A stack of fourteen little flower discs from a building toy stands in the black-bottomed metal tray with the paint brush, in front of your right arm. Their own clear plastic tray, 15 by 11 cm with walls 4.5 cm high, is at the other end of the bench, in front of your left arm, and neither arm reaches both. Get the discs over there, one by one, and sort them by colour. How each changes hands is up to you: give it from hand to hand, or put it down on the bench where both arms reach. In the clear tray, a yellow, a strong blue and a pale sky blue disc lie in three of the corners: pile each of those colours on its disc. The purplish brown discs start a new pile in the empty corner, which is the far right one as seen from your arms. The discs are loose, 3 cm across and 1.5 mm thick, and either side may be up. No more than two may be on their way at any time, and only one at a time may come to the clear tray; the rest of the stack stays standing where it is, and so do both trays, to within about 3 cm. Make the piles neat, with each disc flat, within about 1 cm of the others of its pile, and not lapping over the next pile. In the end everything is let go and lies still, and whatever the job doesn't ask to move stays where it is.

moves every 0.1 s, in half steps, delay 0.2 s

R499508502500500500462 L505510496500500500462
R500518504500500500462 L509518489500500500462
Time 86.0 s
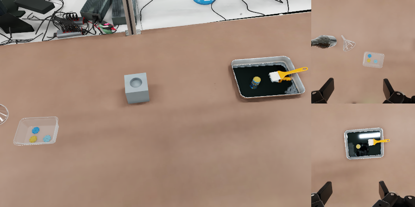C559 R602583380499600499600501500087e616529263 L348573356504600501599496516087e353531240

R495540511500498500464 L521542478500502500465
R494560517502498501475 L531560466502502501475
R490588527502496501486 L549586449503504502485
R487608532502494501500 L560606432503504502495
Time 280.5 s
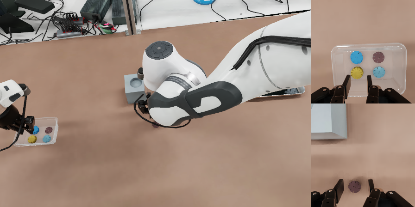C559 R494687357495600503599504511050e575556293 L374680336499600503600501500033e358535252

R673480530492498497500 L678500511494494498517
R665486527493498500500 L675510519493494500514
R656488526493496503500 L672514524493494500505
R652488530495496504500 L670516530492494502500
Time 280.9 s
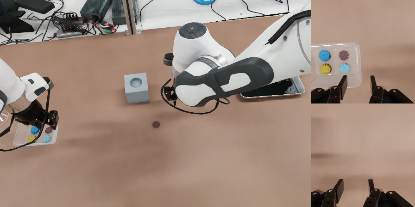C559 R519685367499600501599501511050e585550294 L400675336501600503600499500051e363535251

R650488532497498505500 L671518533492494502500
R649488534498498506500 L673518534493492503500
R647488534498498506500 L673518534493492503500
R647488534498498506500 L675520534493494503500
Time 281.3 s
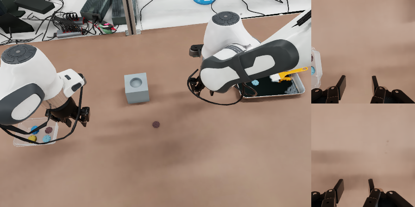C559 R542685376499600500599501511050e593547296 L426675339502600503600498500050e371539258

R646488536497498505500 L674520535493494503500
R643488537497496505500 L676520536495494504500
R642488538498496506500 L676522536494494506500
R639490539498496506500 L675534538494494506500
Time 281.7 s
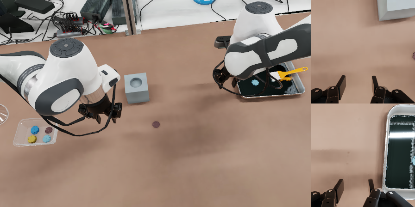C559 R562684384499600500599501511050e600546297 L449675341502600502600498499050e379546265

R638490541497498505500 L675546538495492504500
R617508537497498505500 L647574537495492504500
R596526533497498505500 L619596536497492505500
R555548518496498507500 L574608533497492505500
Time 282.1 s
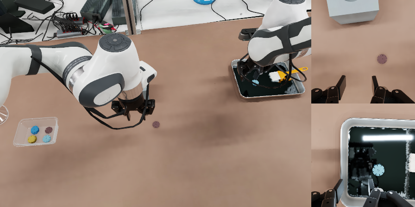C559 R588684393499600501599500511050e607546300 L478677344502600501600498499050e392560273

R522564510496496507500 L543606530498492506500
R500562504498496506500 L518586523498494506500
R491552504498498506500 L508566521500494504500
R489534502498498506500 L505544518500494504500
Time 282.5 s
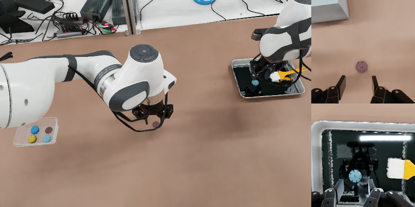C559 R596691395499600500599501511050e610549304 L487690346502600500600498500050e400573277

R488520504500498507500 L503532514501494503500
R488508504501498506500 L502522511502494504500
R489502502501498506500 L501518510502496504500
R490500501501498506500 L502516508502496504500
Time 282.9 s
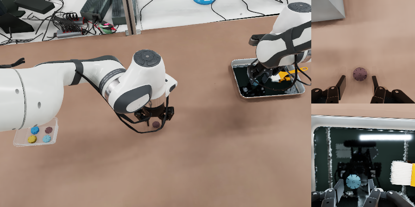C559 R596695395499600499599501512050e609552307 L487694347502600499600498501050e402577279

R491500499500498507500 L502516508501496503500
R491500499498498506500 L500518507501494503500
R492500497498498506500 L500518507500494504500
R494500498 L498516506
R497500498 L501512503
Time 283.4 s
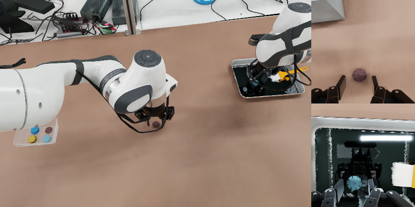C559 R596696396498600500599502512050e609552307 L488695348501600500600499501050e402578279

L499506502
hold
L497496501
L496494500
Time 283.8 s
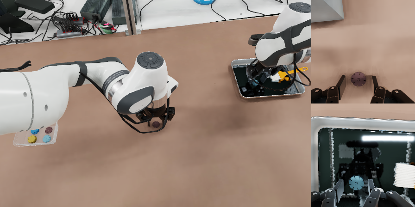C559 R595696396497600500599503513050e609552307 L488697348500600500600500503050e403580279

L497496498
L498498496
L498498496
L498498496
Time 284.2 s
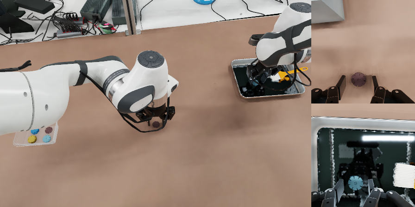C559 R595696396497600499599504513050e610552308 L488697349500600500600500503050e404581279

L498498496
L498498496
R500504500 L498502496
R499506502 L498506496
R499510502500500500490 L498510496500502500490
R499510502500500500490 L498512496500502500490
R499508502500500500491 L498510499501502498492
R498504503 L500510500
R498502503 L502508501
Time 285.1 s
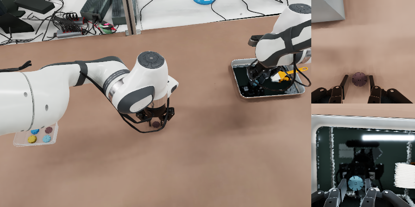C559 R595697395497600499599504513039e610553308 L487697348499600499600501503040e404581279

R498502503 L502506501
L503506502
L503506502
L503506502
L503504502
L501504503
hold
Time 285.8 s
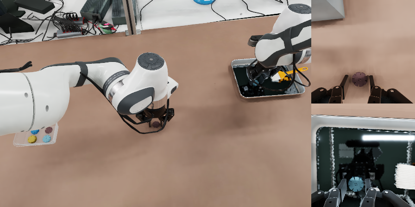C559 R595697396497600499599504513039e610553308 L488698348499600500600501502040e404581279

hold
hold
hold
R500502500501500498484 L500498500500500500484
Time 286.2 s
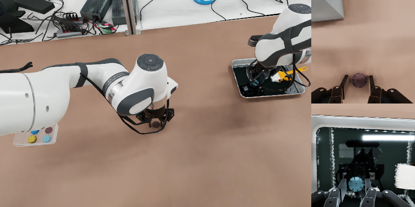C559 R595697396497600499599504513039e610553308 L488698348500600500600500502040e404581279

R500502500501500498484 L500498500500500500484
R500502500501500498487 L500500500500500500486
R499504497
R499504497
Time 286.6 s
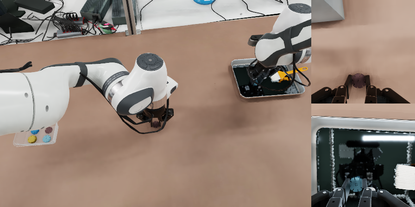C559 R595697396497600499599504513027e610553308 L488698348500600500600500503028e403581279

R499504497
R501504498
R501504498
R502504497
R502504497
R502504497
R502504497
R502504497
R502504497
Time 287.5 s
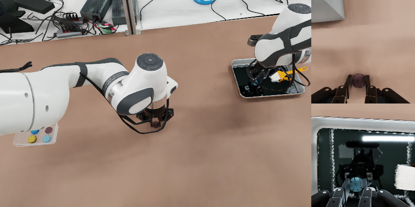C559 R595697396497600499599503513027e609553308 L488698348500600500600500503027e403581279

R502504497
R502492497500502500482 L501490498499500502482
R502480497 L501478498
R500452496 L498450499
R499422494 L495420497
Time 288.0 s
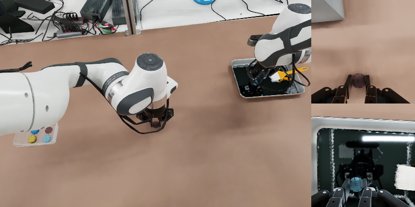C559 R595697396497600499599503513027e609553308 L488698348500600500600500503027e403580279

R460406477 L463390495
R425398457 L428372490
R386416430 L378388484
R362438412 L337412477493500503490
